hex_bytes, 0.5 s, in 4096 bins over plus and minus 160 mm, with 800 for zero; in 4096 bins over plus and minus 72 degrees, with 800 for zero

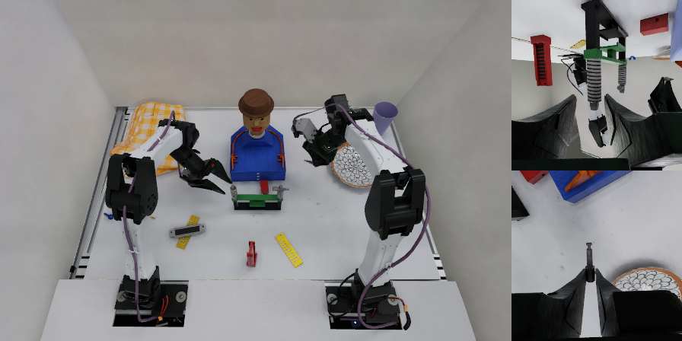R 180 808 535, -45 88 17, 41 3 91, 12. L -115 810 446, 62 70 -34, 49 -1 87, 39. Camera 935, -2 85 53, 100 2 0

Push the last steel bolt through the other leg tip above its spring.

C7D2E19DB8D6807688FFF800800800800800800968
